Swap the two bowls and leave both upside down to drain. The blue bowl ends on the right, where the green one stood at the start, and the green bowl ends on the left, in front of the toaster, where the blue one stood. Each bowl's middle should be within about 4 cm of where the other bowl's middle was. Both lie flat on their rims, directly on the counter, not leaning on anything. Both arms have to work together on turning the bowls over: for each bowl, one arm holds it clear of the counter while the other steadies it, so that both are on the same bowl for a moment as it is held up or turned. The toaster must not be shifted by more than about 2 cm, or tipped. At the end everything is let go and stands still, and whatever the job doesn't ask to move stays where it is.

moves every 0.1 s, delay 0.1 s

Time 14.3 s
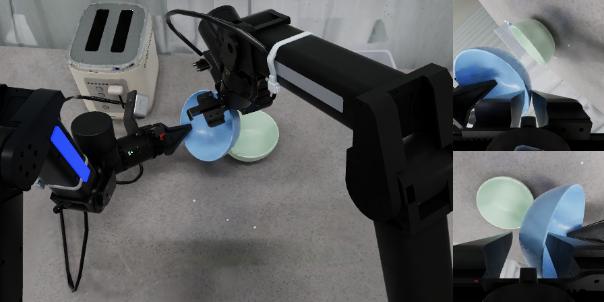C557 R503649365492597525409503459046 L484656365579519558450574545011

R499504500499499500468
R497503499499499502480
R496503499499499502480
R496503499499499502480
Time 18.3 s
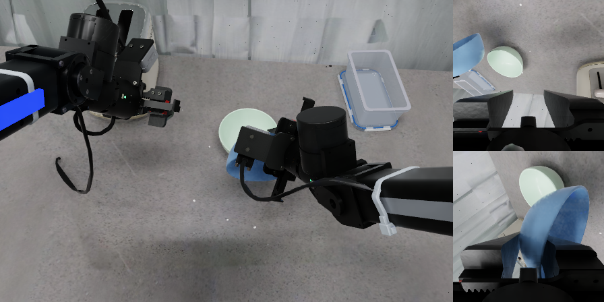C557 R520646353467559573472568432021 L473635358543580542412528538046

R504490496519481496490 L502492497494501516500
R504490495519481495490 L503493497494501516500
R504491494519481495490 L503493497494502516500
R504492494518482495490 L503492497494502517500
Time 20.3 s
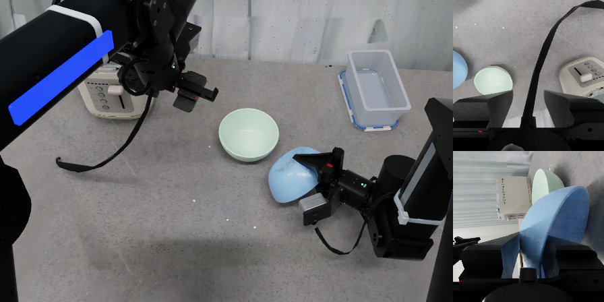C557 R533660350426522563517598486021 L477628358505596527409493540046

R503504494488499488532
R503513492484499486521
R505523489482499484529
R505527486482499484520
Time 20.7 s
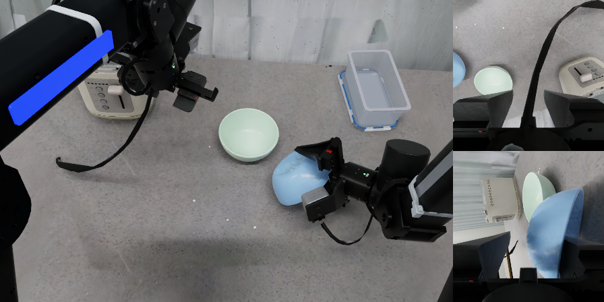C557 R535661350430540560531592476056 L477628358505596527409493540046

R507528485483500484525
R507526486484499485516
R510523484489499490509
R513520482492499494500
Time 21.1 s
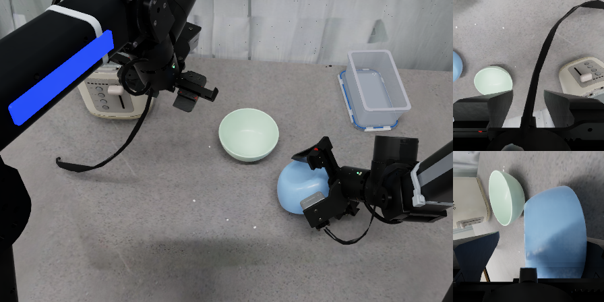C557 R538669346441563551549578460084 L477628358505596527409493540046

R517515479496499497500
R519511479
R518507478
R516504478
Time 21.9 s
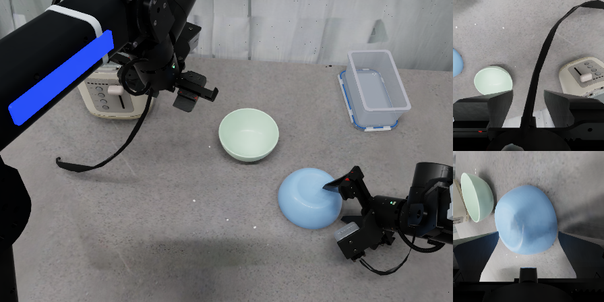C557 R554676334445568549553573457085 L477628358505596527409493540046

R500480489499498503500
R497482492499498502500
R496485494499498503500
R496488495498499503500
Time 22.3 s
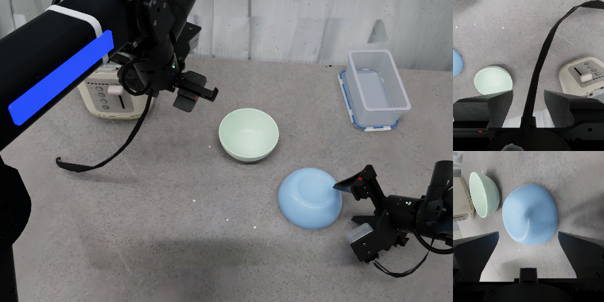C557 R557669332445568549553574458085 L477628358505596527409493540046

R496490495498499503500
R496491495
R496491495
R497491495
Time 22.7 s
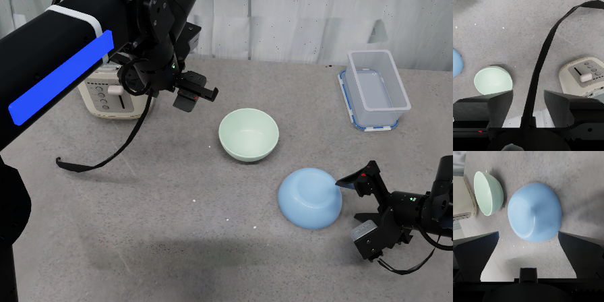C557 R557665331444568548553574458085 L477628358505596527409493540046

R497491496
R496494496
R496497496
R496499496
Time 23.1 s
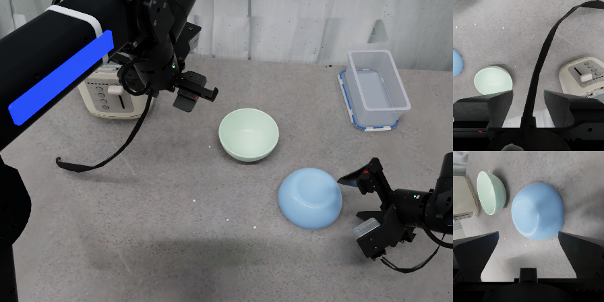C557 R557663331444568548553574458085 L477628358505596527409493540046

R496499497
R496499497
R496498497
R497499497
R498499498
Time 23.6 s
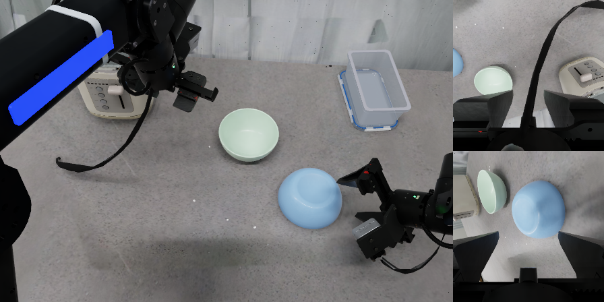C557 R556663331443567547552574458085 L477628358505596527409493540046

hold
hold
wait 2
R498498505496505501500
R495496510493510503500
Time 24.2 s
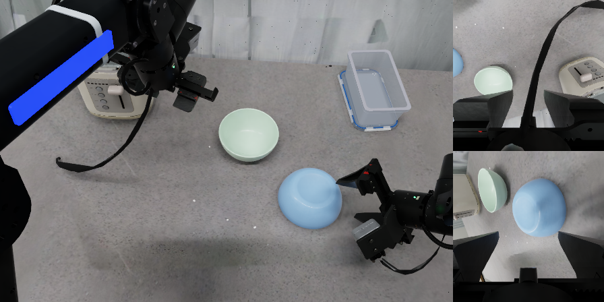C557 R556663330443567547551574457085 L477628358505596527409493540046

R494495516489515504500
R495495518488518505500
R495495520487519505494
R495495519487519505494
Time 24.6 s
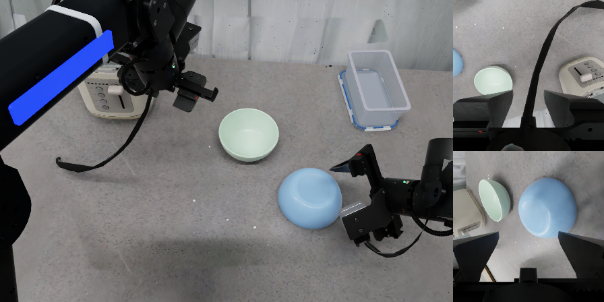C557 R552661334445570547542571443085 L477628358505596527409493540047

R495494519487519505494
R495495518486520505500
R495495518486520505500
R495496518486520505500
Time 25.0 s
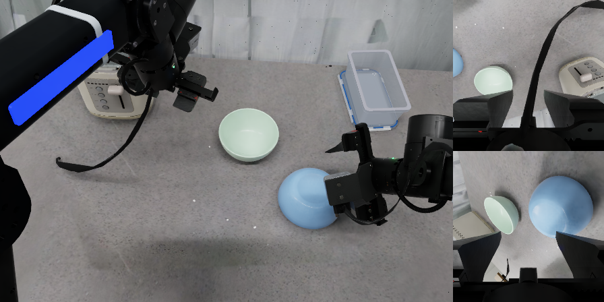C557 R549658342452575546521561423078 L477628358505596527409493540047

R494497517486519506495
R494497517487519506495
R494498517487519505494
R494499518487519505500
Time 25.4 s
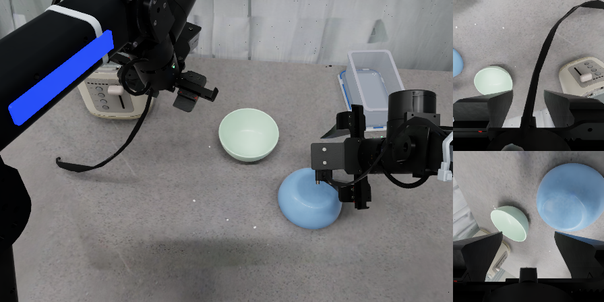C557 R546656348457579543499547412074 L477628358505596527409493540047

R494501518487519505495
R494502518487519505500
R494503518487519505500
R493504518487518505500
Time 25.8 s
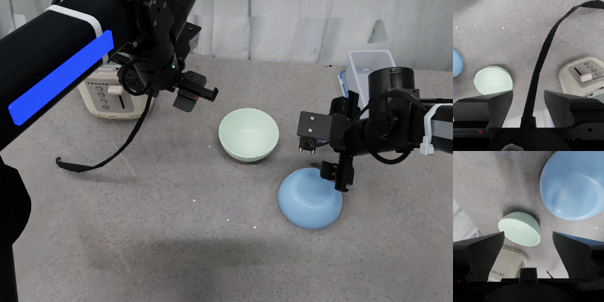C557 R542656354461584538477531408069 L477628358505596527409493540047

R494505518487518505495
R493506518487518505495
R493507518488519505494
R493508518488519505500
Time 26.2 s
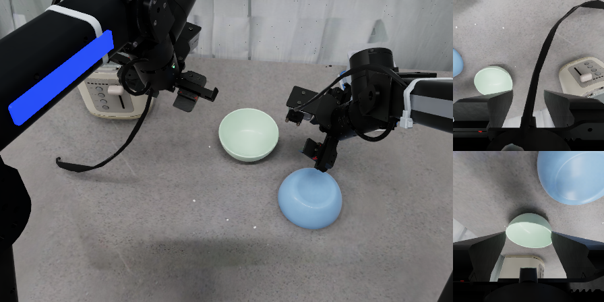C557 R539658360463587532456514411064 L477628358505596527409493540047

R493509518488518504500
R493509518488518504500
R493509518487518504495
R493509518487518505495
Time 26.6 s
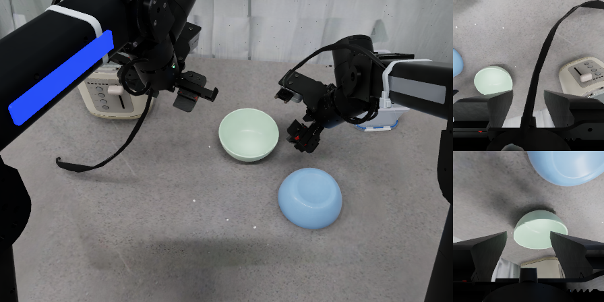C557 R536660365464589526440499420062 L477628358505596527409493540047

R494509518488518505495
R493509517488518505500
R494506511492512503500
R494505510493510503500
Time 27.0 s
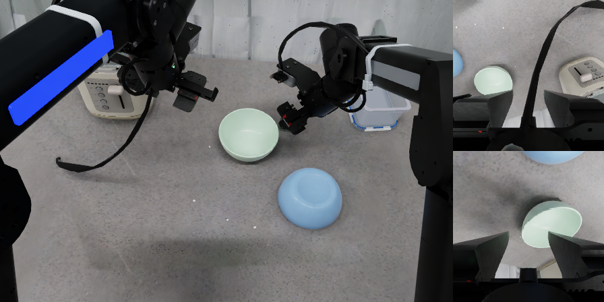C557 R532663372464591519424482438056 L477628358505596527409493540047

R494505511493510503500
R495506512493511503500
R497505507495507502500
R497504506496506501494
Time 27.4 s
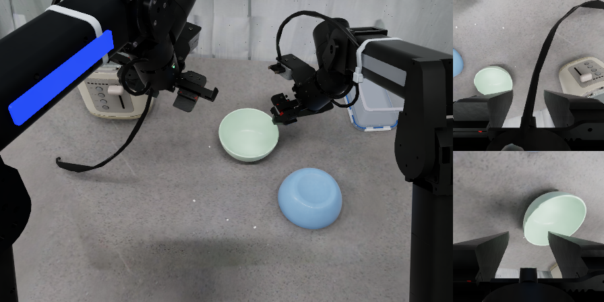C557 R530665375463592515418475450056 L477628358505596527409493540047

R497504508497506501494
R496505509496506502500
R496506509496506502500
R497506508496507502500
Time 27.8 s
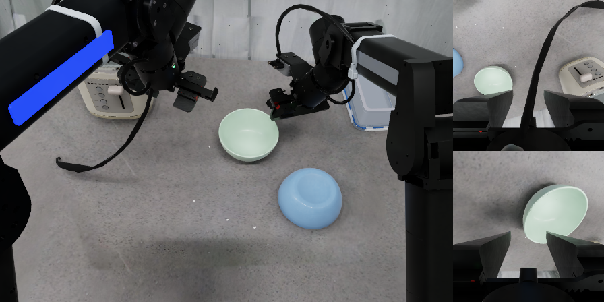C557 R529665378462591513415470457050 L477628358505596527409493540047

R498504506497505501500
R499503504
R499503503
R499503503
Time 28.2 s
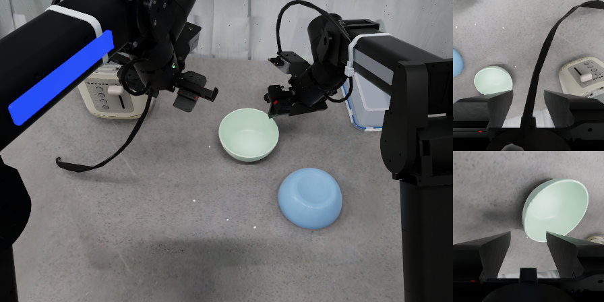C557 R528666379461591511413467463050 L477628358505596527409493540047

R500503503
R500502503
R501501503
R501500502
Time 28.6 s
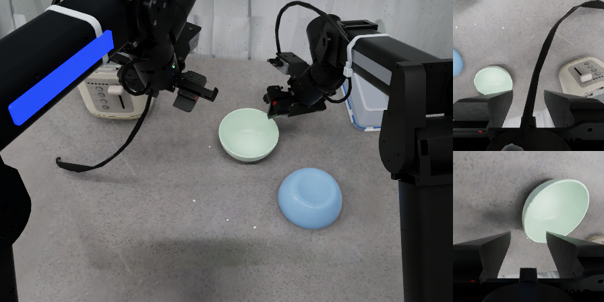C557 R528667379461591511413467463050 L477628358505596527409493540047

hold
hold
hold
R498511501
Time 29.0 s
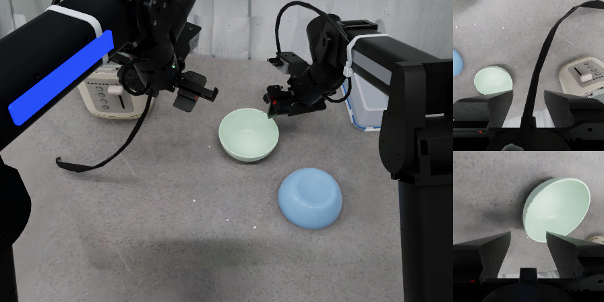C557 R528667379461591511413468463050 L477628358505596527409493540047

R496522502
R495529502
R494528501
R496520502
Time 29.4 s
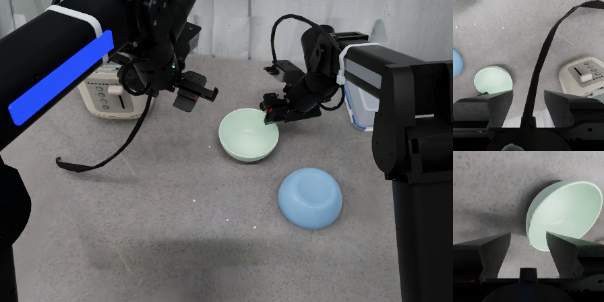C557 R527674380461591511413468463050 L477628358505596527409493540047

R497514501
R499507500500500500460
R499503500500500500460
R499502499500500500463
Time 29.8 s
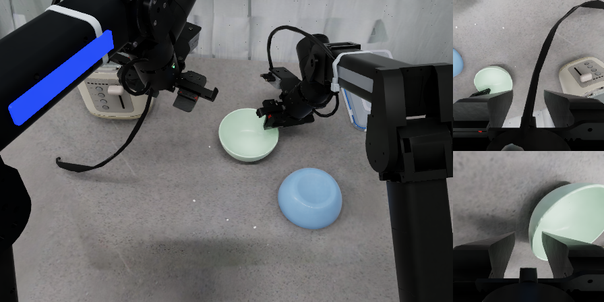C557 R526679381461591512413468463028 L477628358505596527409493540047

R499501499500500500482
R500501499500500500492
R500501499500500500492
R500501499499500500492
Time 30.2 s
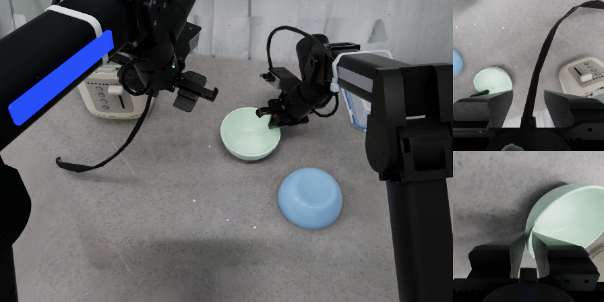C557 R526679381461591512413468463009 L477628358505596527409493540047

R495493497502501503492
R490484494504502507492
R482478493507503513492
R476474496511504518492
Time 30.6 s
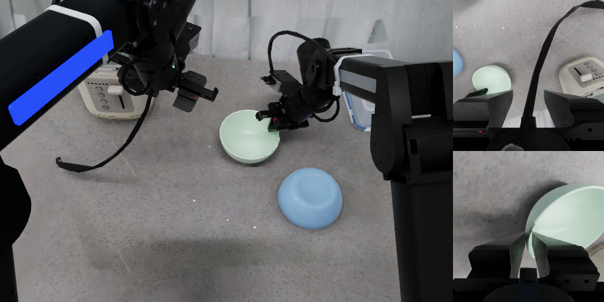C557 R525678378460591513413466464009 L477628358505596527409493540047

R474474497513505520492
R474476497514505520492
R473476498514505520492
R473476498514505520492
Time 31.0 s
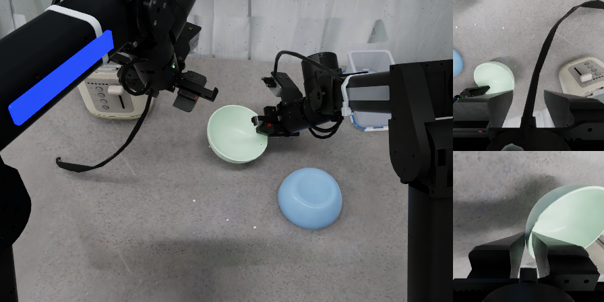C557 R518672374443578526419453465009 L477628358505596527409493540047

R474475498514505520492
R475475498514505520492
R475474498515505520492
R476474497514504519492
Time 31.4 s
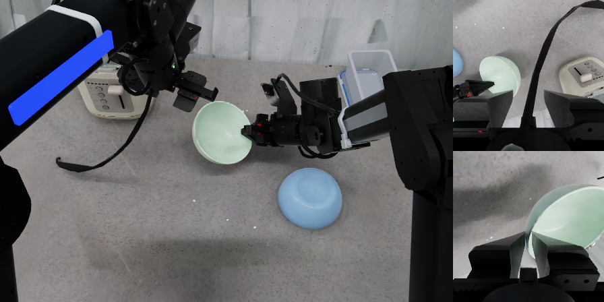C557 R509668370430560539428440464009 L477628358505596527409493540047

R484477501511503514492
R487480501510502512492
R487484499508502511492
R488486497508502511492
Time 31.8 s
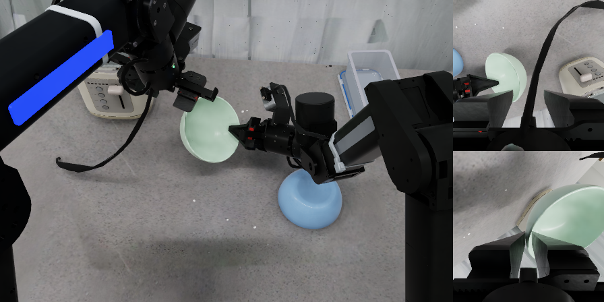C557 R502662368423540550439432460009 L477628358505596527409493540047

R488485498508502509492
R492487500507502507492
R494488501506502506492
R494489500506502506492
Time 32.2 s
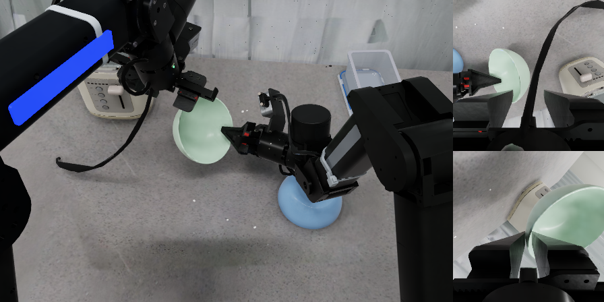C557 R498660366421529553445428458009 L477628358505596527409493540047

R493489499505502506492
R494489500505502506492
R497490502504501504492
R500493502503501502492
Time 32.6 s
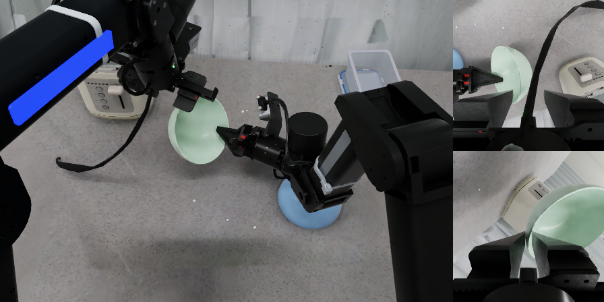C557 R496658365420523556449426456009 L477628358505596527409493540047

R500494502
R500494502
R500495502
R500496501
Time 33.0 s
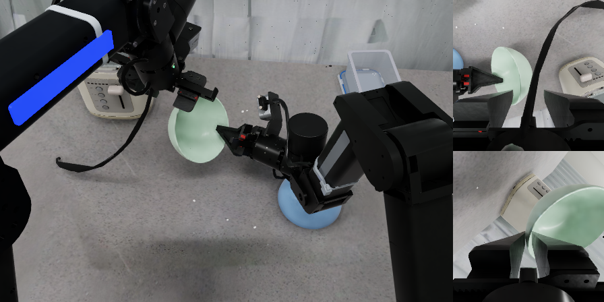C557 R496657366420521556449426456009 L477628358505596527409493540047

R500496501
R500497501
hold
hold
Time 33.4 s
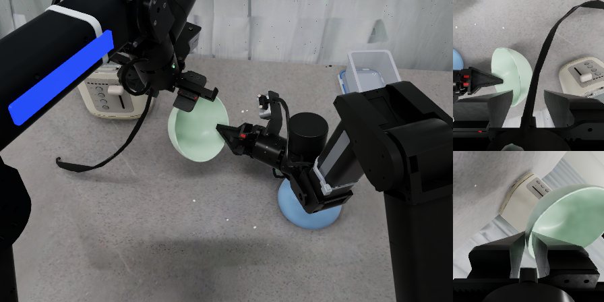C557 R496657366420520557449426455009 L477628358505596527409493540047

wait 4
L502512503500500501500
L503523507501499502500
L503533510
L502533509
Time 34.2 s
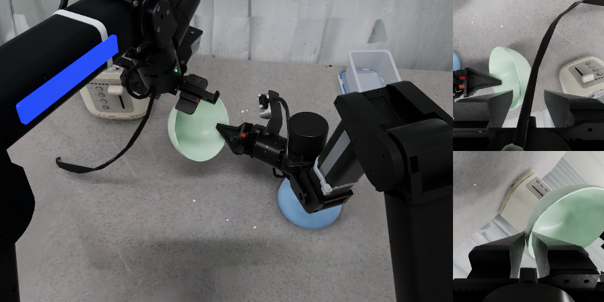C557 R496656366420520557449427455009 L478632359504596528409492540047

L502527509500499501500
L501519507
L500516505
L500515504
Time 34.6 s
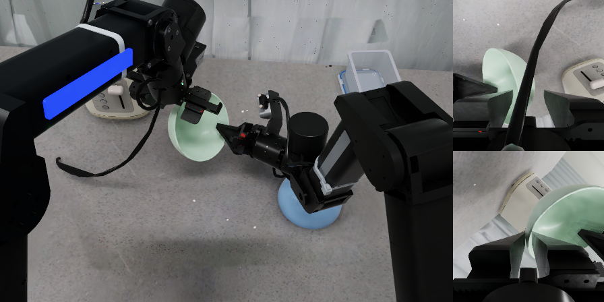C557 R496656366420520557449427455009 L479640362503596528408492539047

L499515504
L499514503
L499512502
L500510501
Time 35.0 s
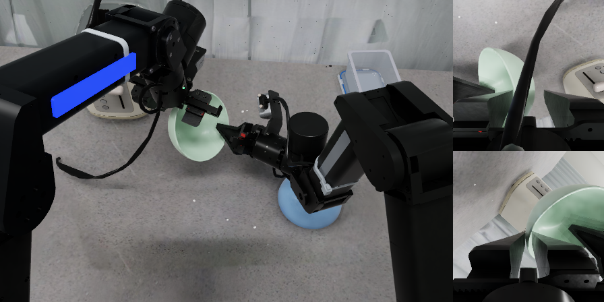C557 R496656366420520557449427455009 L479644363503596528408492539047

L499510501
L499511502
L499511502
L500509500500500501460
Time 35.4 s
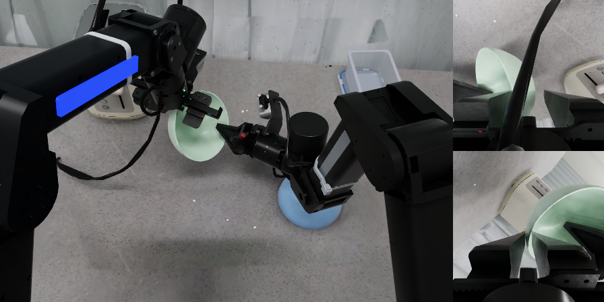C557 R496656366420520557449427455009 L479646364503596528408492539047

L500506499500500501460
L499504499500500501466
L500503499499501500482
L501503499499501500483
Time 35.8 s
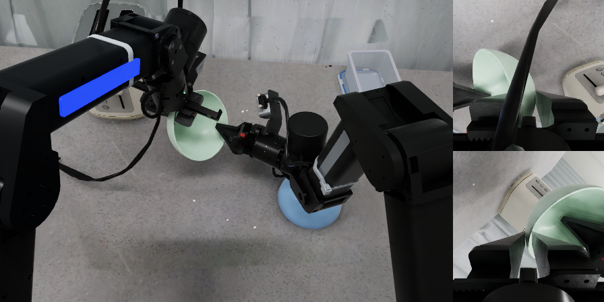C557 R496656366420520557449427455009 L478648365502596529408490538018

L501503499499501500483
L501503499
L501503499
L501502499
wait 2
R500500500501500500537
R499500500501500500537
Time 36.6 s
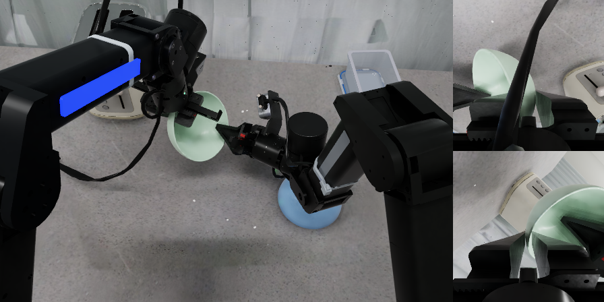C557 R496656366420520557449427455013 L478648364502596529408490538018

R500500500500500500528
R501503499499500500509 L499498501
R501503499 L499498501
R500503499 L499498501
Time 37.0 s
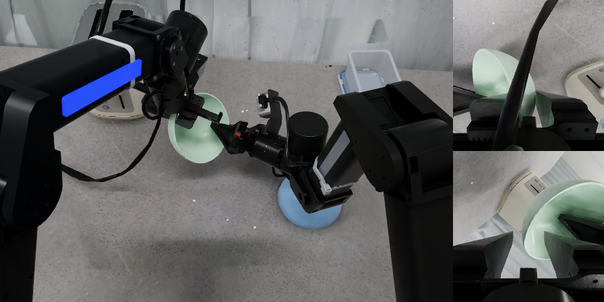C557 R496656366420519557450427454044 L479649364502596528409491539018

L499498501
R504499497 L496497500502501502490
R508496494 L493495499504502505490
R512491491 L487492498507503509490
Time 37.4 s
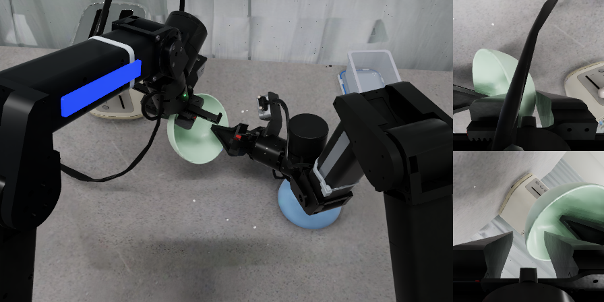C557 R496657365420520556450426455044 L478649364501596528409489540018

R515487490 L484489498510505512490
R515484489502500500506 L480487498512506515490
R515483488502500500506 L478487498513507516490
R514482488502499500508 L477488498514507517490
